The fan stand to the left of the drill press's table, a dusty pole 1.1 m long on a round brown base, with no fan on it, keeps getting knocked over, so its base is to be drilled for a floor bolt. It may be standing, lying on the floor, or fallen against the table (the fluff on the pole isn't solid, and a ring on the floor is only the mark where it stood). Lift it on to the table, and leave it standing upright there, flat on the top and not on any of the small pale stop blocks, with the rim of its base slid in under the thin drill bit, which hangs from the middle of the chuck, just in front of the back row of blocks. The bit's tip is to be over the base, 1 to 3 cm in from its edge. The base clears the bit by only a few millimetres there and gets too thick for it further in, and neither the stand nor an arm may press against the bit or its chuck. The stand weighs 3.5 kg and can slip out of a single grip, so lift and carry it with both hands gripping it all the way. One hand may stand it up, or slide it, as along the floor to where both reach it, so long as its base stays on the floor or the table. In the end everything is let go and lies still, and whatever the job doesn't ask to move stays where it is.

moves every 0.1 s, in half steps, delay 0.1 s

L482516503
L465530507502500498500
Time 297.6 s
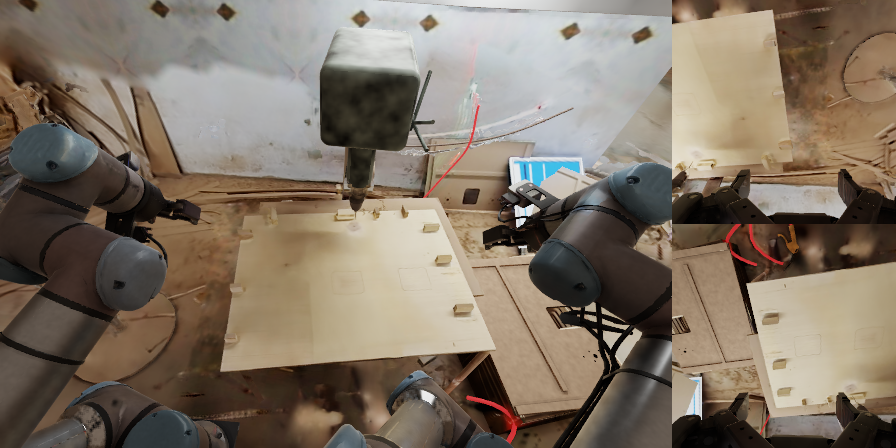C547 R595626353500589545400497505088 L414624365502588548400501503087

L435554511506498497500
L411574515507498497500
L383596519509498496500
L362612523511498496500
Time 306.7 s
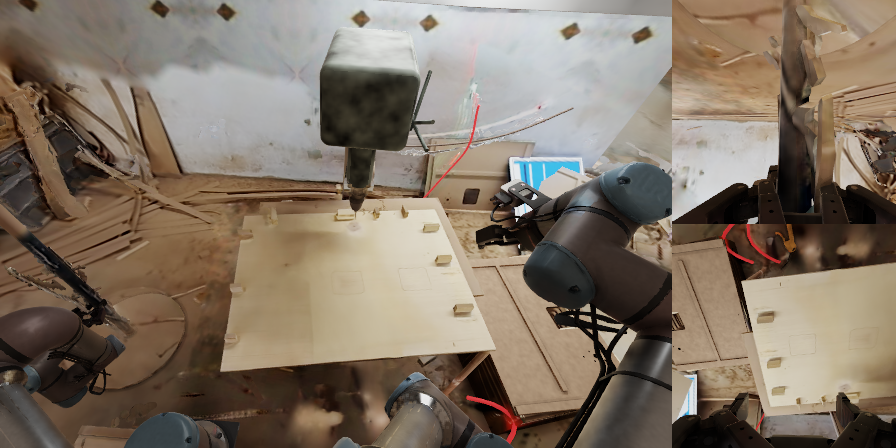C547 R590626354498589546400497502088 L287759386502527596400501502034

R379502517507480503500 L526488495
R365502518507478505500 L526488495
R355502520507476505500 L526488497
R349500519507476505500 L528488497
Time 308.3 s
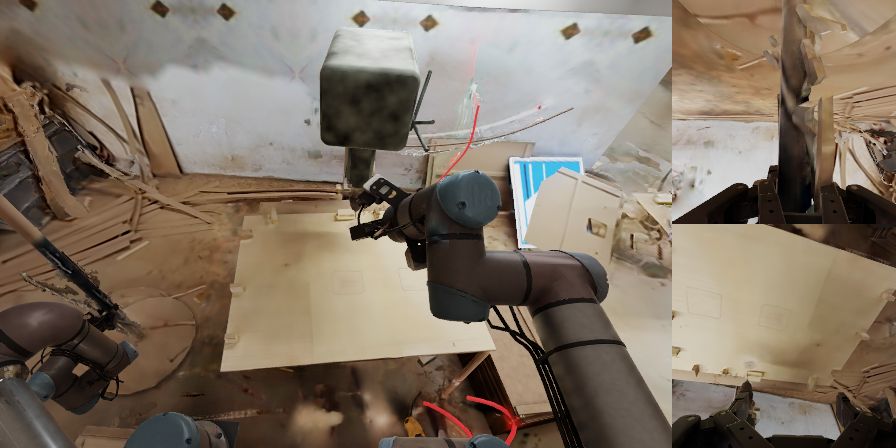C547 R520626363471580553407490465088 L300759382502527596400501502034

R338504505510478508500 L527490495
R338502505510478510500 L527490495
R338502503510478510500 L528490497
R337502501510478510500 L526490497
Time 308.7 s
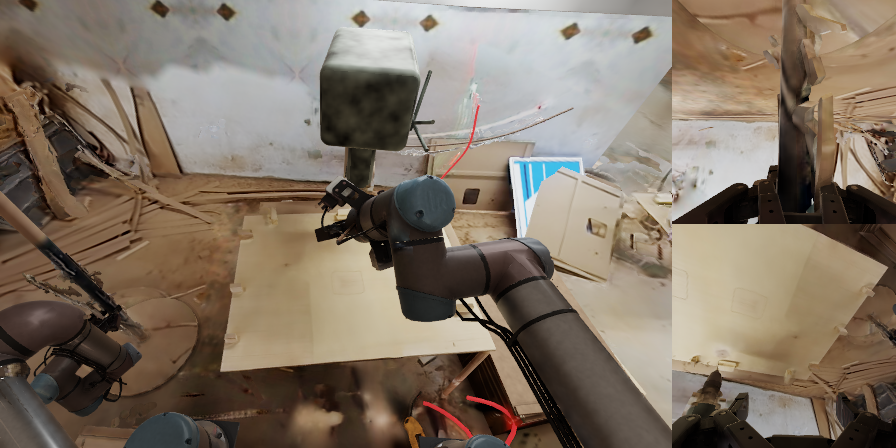C547 R501627363464577553411488456088 L304759381502527596400501502034

R337502501510478510500 L526490497
R335502500512480510500 L526490495
R335502500512480510500 L527490495
R335504500512480510500 L527490495
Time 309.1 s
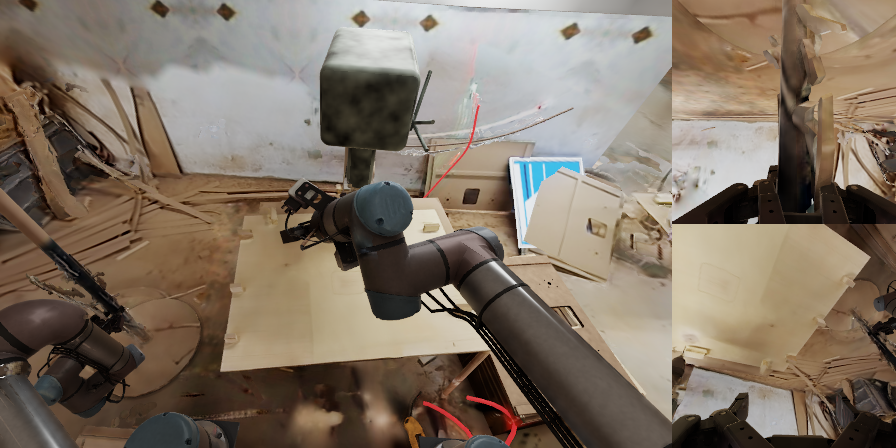C547 R482627364456573552416487447088 L307759380502527596400501502034

R334504498512480512500 L527490495
R334506498511480512500 L528490497
R334506496511480512500 L528490497
R334506496511480512500 L528490497
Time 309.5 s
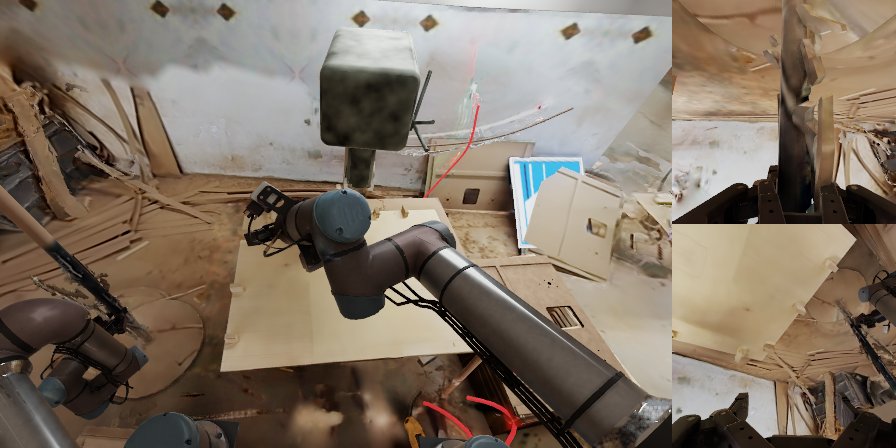C547 R462628364448568552421486440088 L310759379502527596400501502034

R334506494512480512500 L527490495
R336506493512482512500 L527490495
R336506493512482512500 L527490495
R338508493512482512500 L527490495
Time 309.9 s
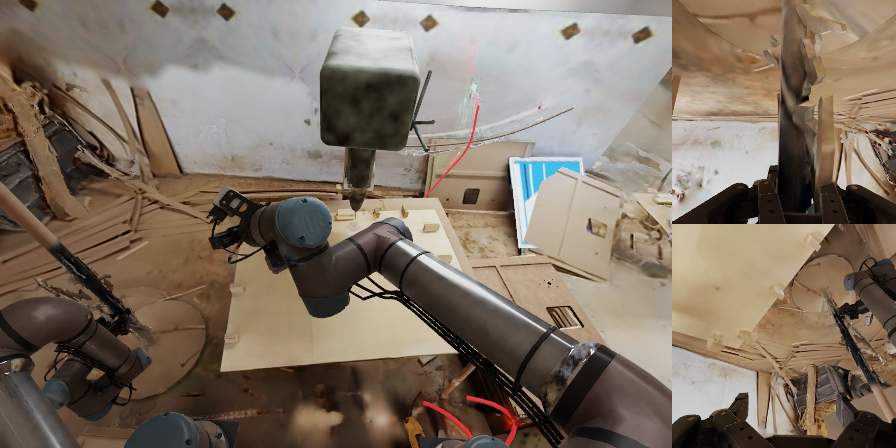C547 R442629364441563550427485433088 L313759378502527596400501502034

R338508493512482512500 L526490497
R340508493514482511500 L526490497
R341508490514482511500 L528492497
R343510490515482513500 L527492495
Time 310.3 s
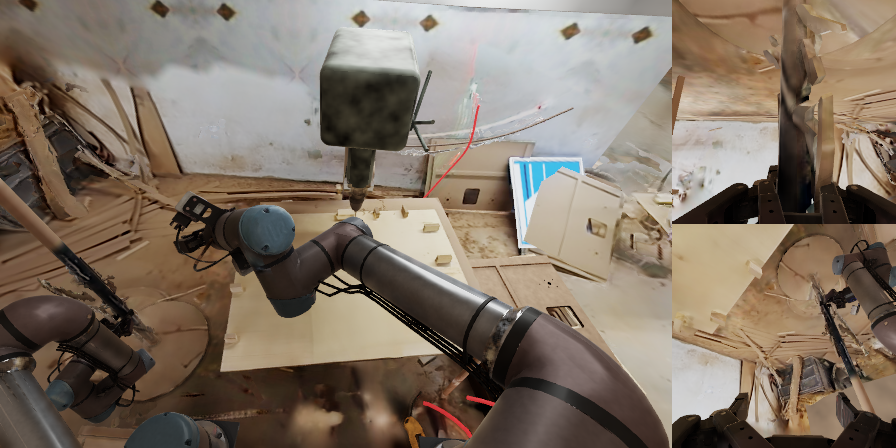C547 R423629363434557549433486427088 L317759377502527596400501502034

R344510492515482513500 L527492495
R345510491515482513500 L527492495
R347510491515484513500 L527492495
R351512490515484513500 L527492495
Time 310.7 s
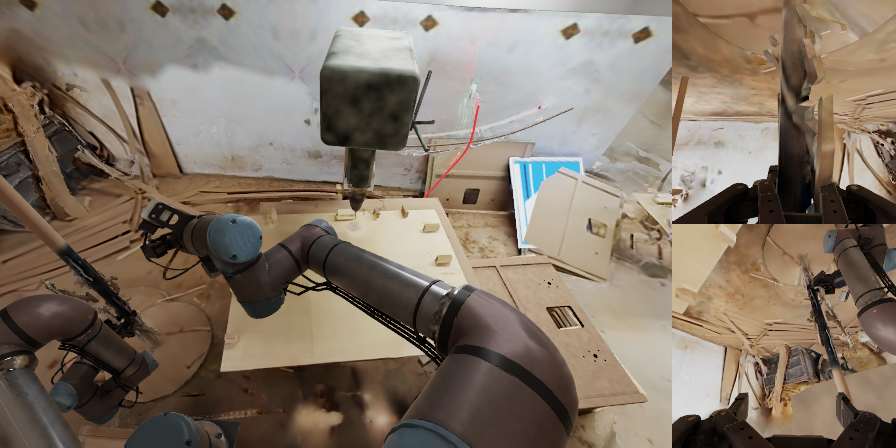C547 R404631362428551547440487421088 L320759376502527596400501502034

R356512492515484513500 L527492495
R360512493515484513500 L527492495
R364512492515484513500 L527492495
R368512491517484513500 L529492494
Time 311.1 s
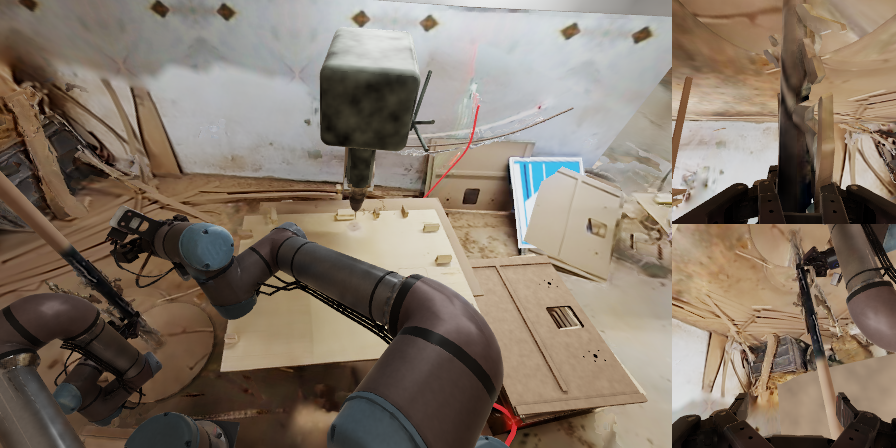C547 R387632361422543545445489417088 L323759375502527596400501502034

R370512493517484513500 L529492494
R376512494517484513500 L529492494
R500500500500500500500 L500500500500500500490
R500500500500500500500
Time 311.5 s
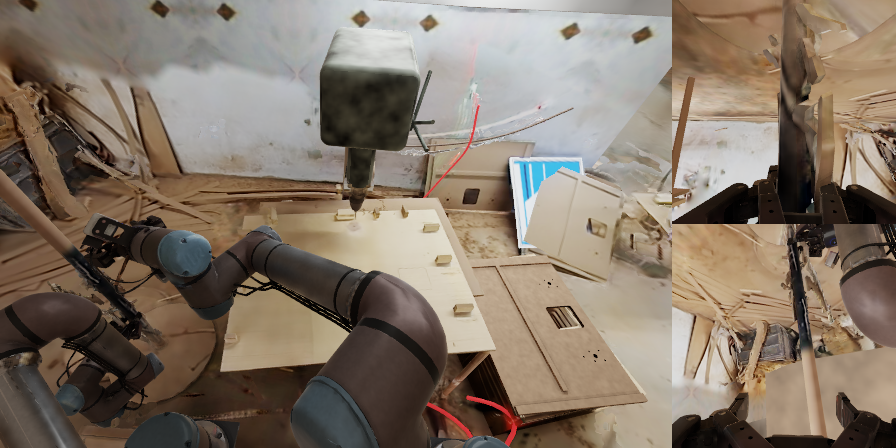C547 R372633361417536543451492413088 L325759374502527596400501502034

R520498500 L496500503
R515498503 L494500503
R506498501 L496500503
R502500500 L500500502
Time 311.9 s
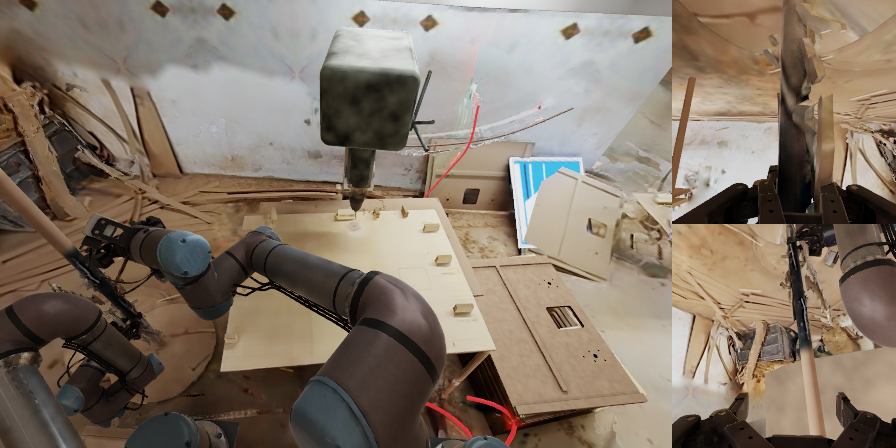C547 R373633361418537543451491413088 L325759374502527596400501502034

R498500500 L502500502
R492500500502498502500 L509500502
R485500499 L513500502
R473502497505496503500 L516500501
R461504497505496503500 L520500500
R442506495507492507500 L524500499
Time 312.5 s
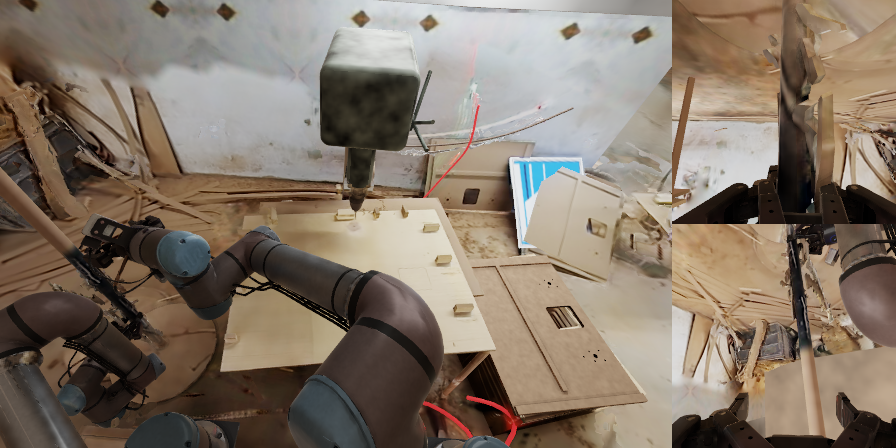C547 R372633361417536543452492413088 L326759374502527596400500501034

R426508496510490508500 L524500497
R418510498512490510500 L526500497
R414510498514488511500 L526500495
R420510499514490511500 L524500495
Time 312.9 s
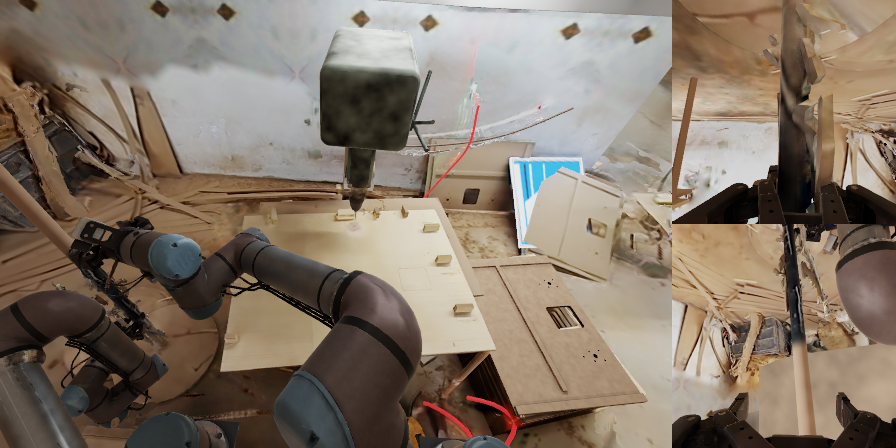C547 R364634361415532541455494411088 L328759374502527596400500501034

R429508500514490509500 L522500496
R439508500512490508500 L520500496
R449508500512492508500 L520500496
R459506500509492506500 L518500497
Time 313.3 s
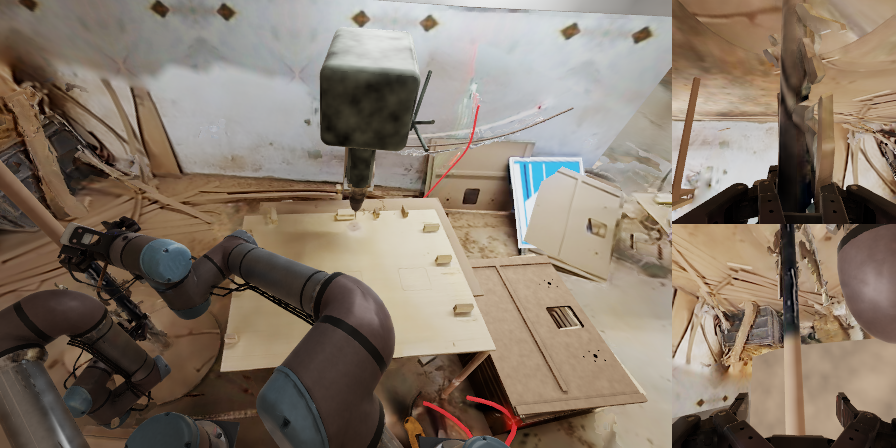C547 R355635361412526539459497409088 L330759373502527596400500501034

R469506498507494505500 L516500497
R477504498505496503500 L512500500
R484502499 L510500500
R489502498 L508500500
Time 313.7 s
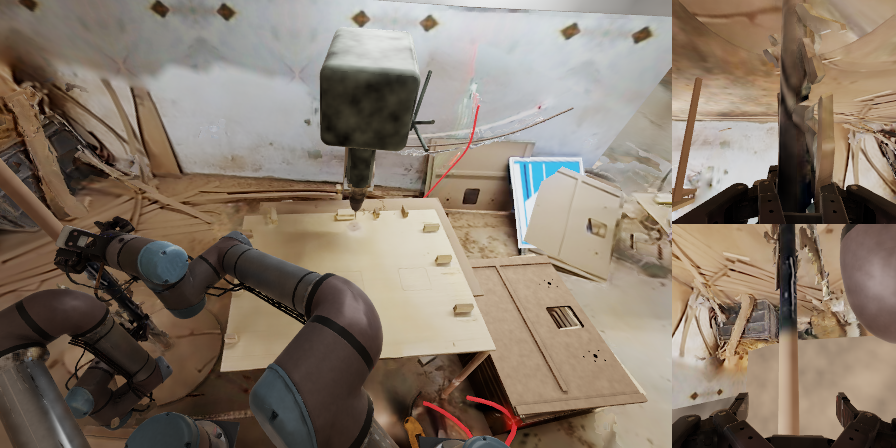C547 R351636361410523538461499408088 L332759373502527596400500501034

R493502497 L506500501
R495502497 L506500501
R498500498 L504500501
L504500501
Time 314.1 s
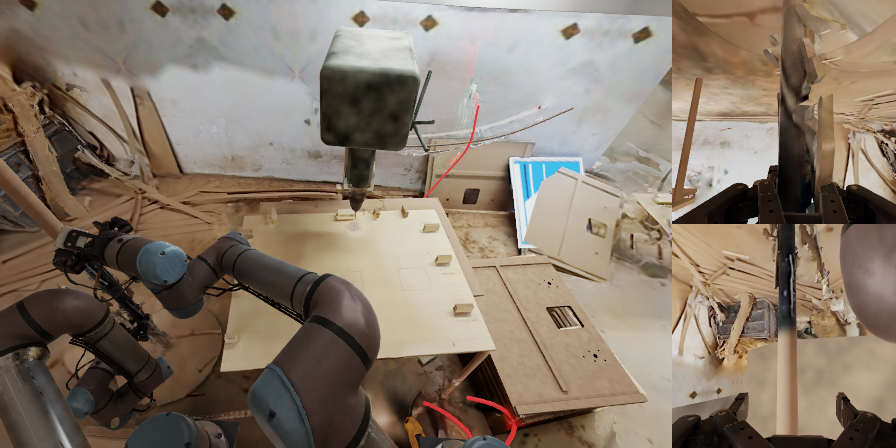C547 R350636361410522538461499408088 L332759373502527596400501501034

L504500501
L504500501
L504500501
L504500501
hold
R479508508502498500483
R458512516502498500483
R428518530502498498483
R404522541
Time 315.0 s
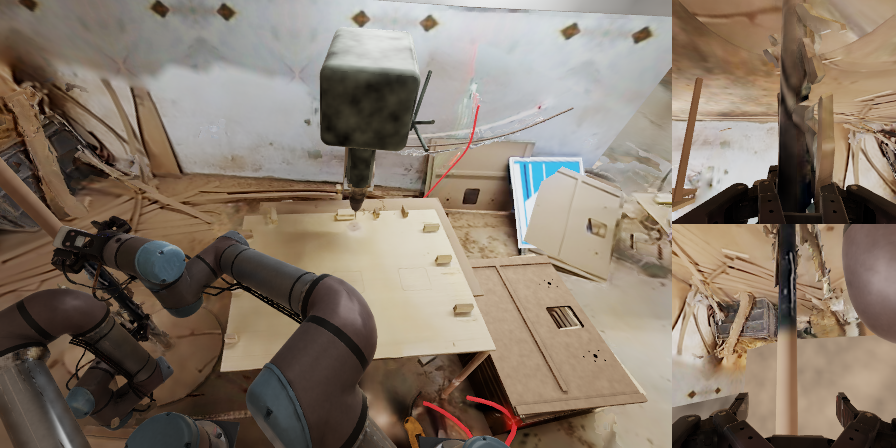C547 R348636362410522537462500408081 L332759373502527596400501501034

R393526545
R389528548
R402526542
R417522535
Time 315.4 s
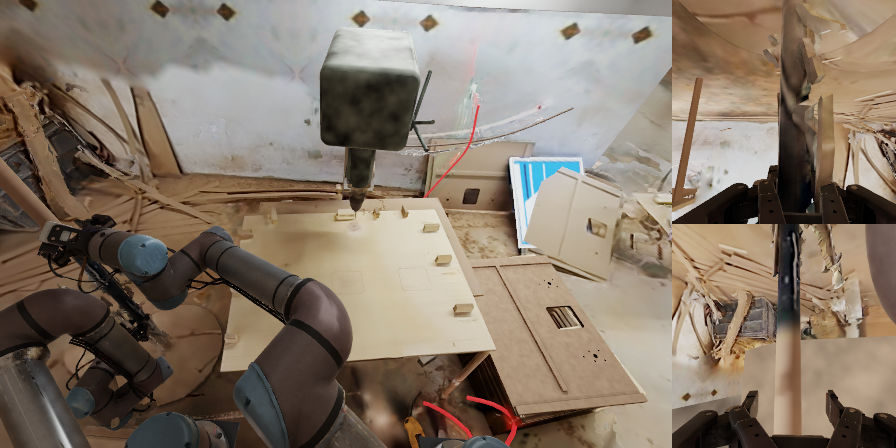C547 R336639367410523537462500407071 L332759373502527596400501501034

R443516523500500500460
R466510513500500500460
R483506507500500500460
R494504503
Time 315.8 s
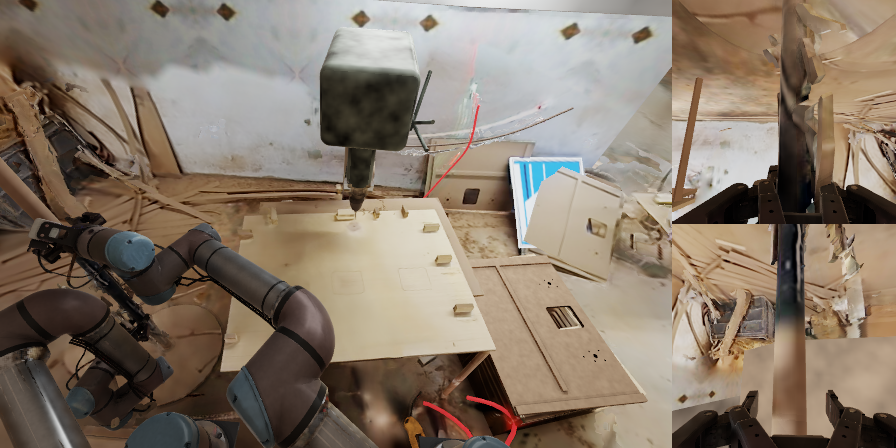C547 R328641371410523537462501407064 L332759373502527596400501501034

R498502500500500500460
R500500500500500500460
R499500496500498500467 L504500501
R499500496500498500466 L504500501
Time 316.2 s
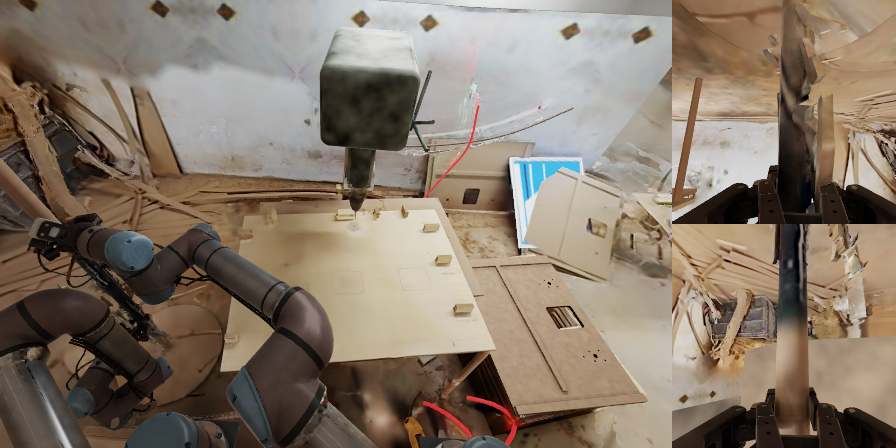C547 R328641371410523537462501407034 L332759373501527596400500501034

R499500496500498500466 L504500501
R499500496 L504500501
R499500496 L504500501
R499500496 L504500501
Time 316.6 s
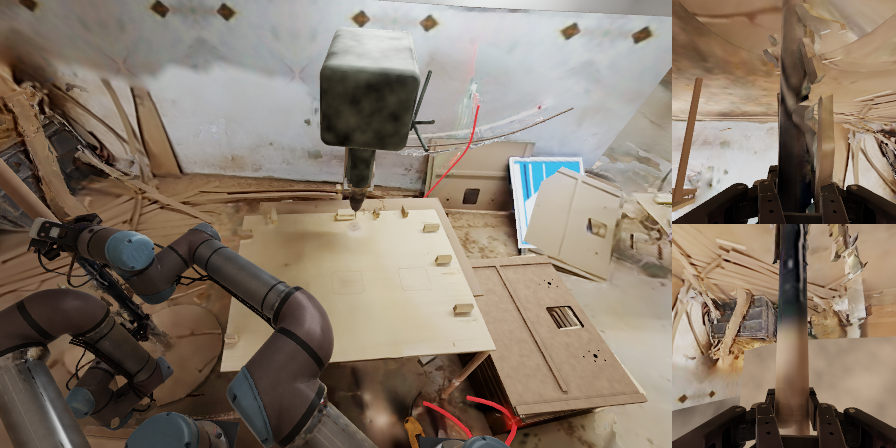C547 R328641371410523537462501407034 L332759373501527596400500501034

R499500496 L504500501
R499500496 L504500501
R504492497 L506494501500502502490
R510484498 L509488502
R518468500500502502490 L513476506
R527452505 L518464507501502504490
R538434509501504506490 L523444512501504506490
R549416511502504508490 L521426514502504508490
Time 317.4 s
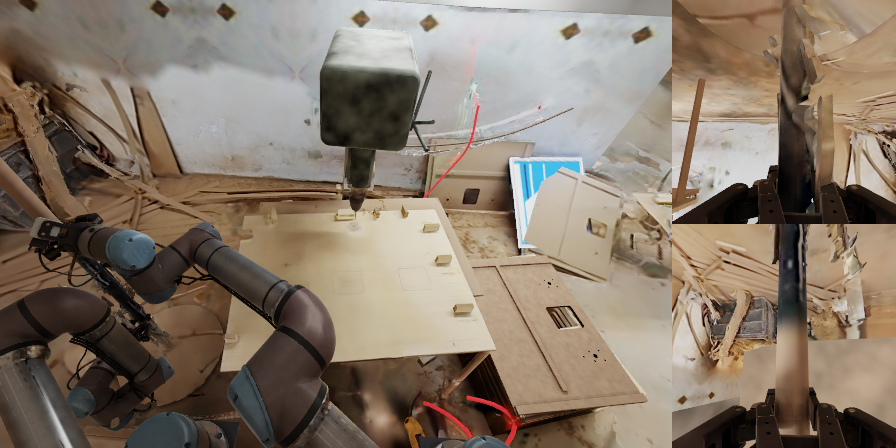C547 R329640371410524536463500407034 L334758372502528596400501502034

R560400515500504510490 L526410517502504510490
R566390516500504510490 L530400519502504510490
R574380516500506510490 L534388520502504512490
R581372517500506512490 L539378521502506512490
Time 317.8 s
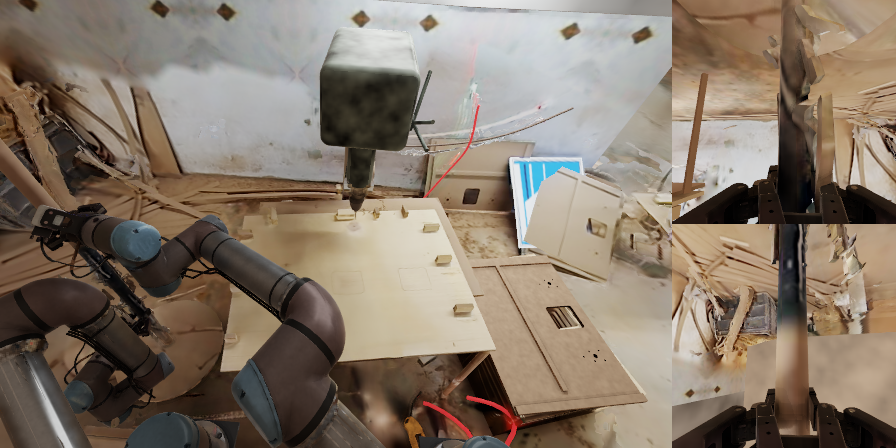C547 R335631373410521538461499408034 L337749374503528596400498504034

R587362518502506512490 L543370522502506512490
R591356519502506512490 L545364522502506512490
R595352518502506512490 L547358523502506512490
R597350518503506514490 L547354523502506512490
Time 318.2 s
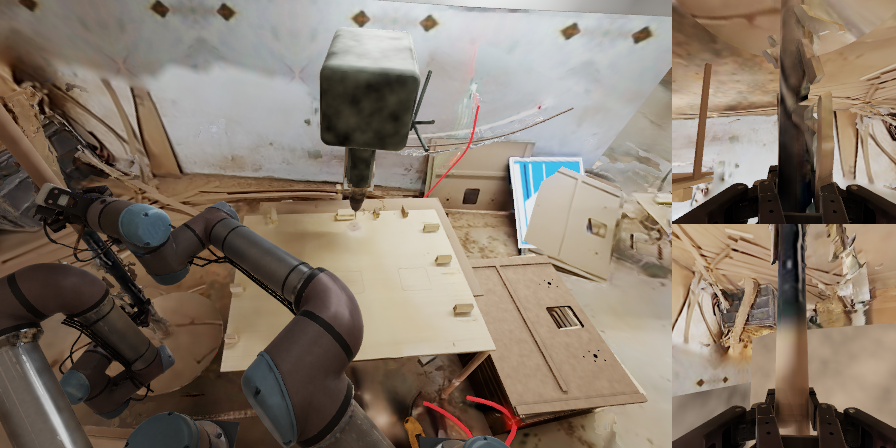C547 R344617375410518540459498409034 L342735376504528596400494506034

R597348518501508514490 L545352522502508512490
R597348518501508514490 L545350522502508512490
R597348518501508514490 L545350522502508512490
R595348516501508514490 L545350522503506514490
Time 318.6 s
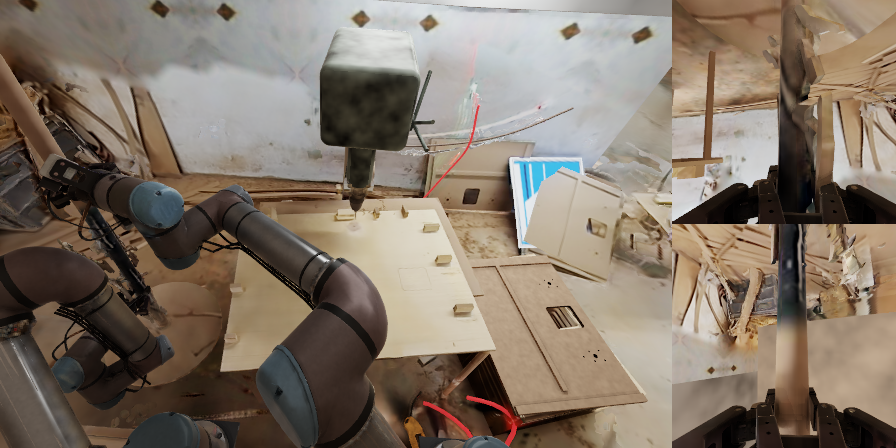C547 R355601377410514542457496410034 L347718379505528596401489509034

R593348515502508512490 L543350520503506514490
R593350515502508512490 L541350521503506514490
R588350511502508512490 L538350519503506514490
R586350512502508512490 L536350517502506512490
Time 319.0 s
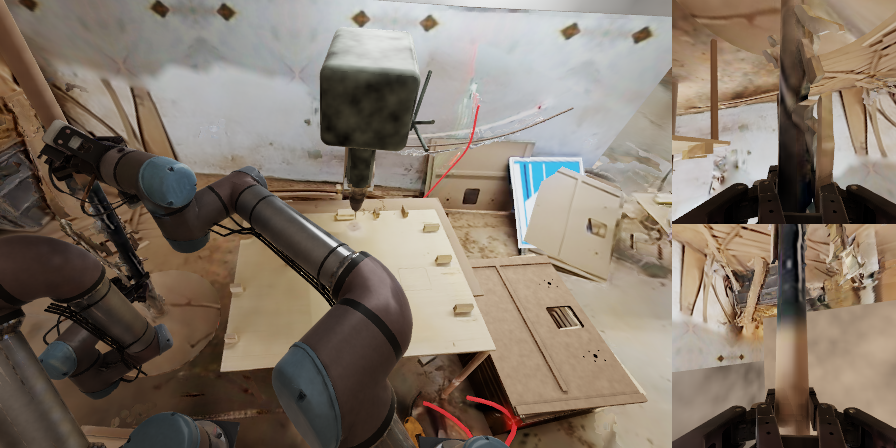C547 R366584379411509545454494411034 L352701382507528596402485511034

R584352510503508514490 L532350516502506512490
R581352509503508514490 L530348517502508512490
R576352505503508514490 L527348515502508512490
R574352504502508512490 L527346515504508511490
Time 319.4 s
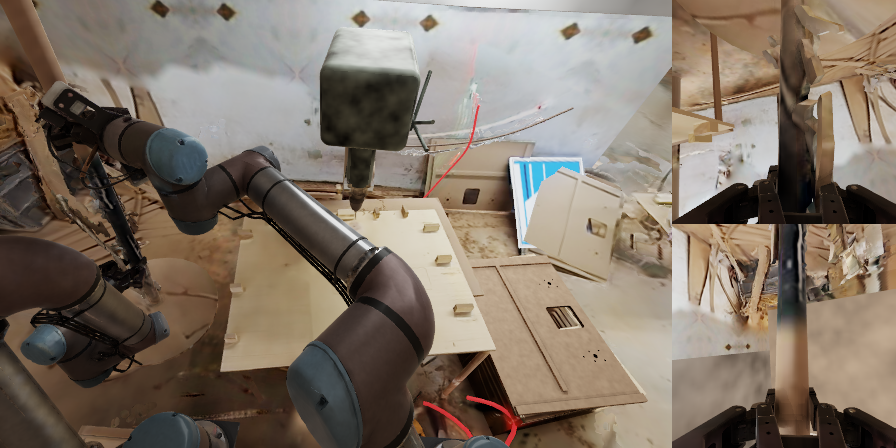C547 R375568380412505548452492413034 L356684384508528596403480514034

R574352502502508512490 L527346513504508511490
R572352502502508512490 L527346513504508511490
R573350500502508512490 L527344515504508511490
R573350500502510512490 L529344515504508511490
